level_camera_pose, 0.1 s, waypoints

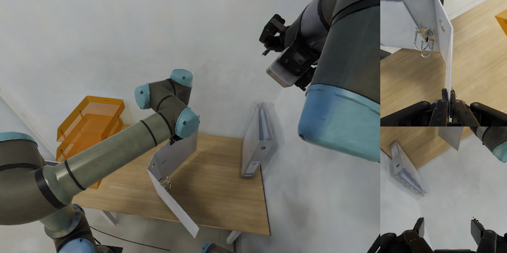R 208 189 385, 13 67 73, -77 -39 50, 69. L -57 632 508, -14 99 -8, -76 -6 65, 4. Camera 986, 3 73 69, 100 -4 0
R552547346513567573423461550069 L486658377486599492424494565004

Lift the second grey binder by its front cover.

L484659378485598489421495562000
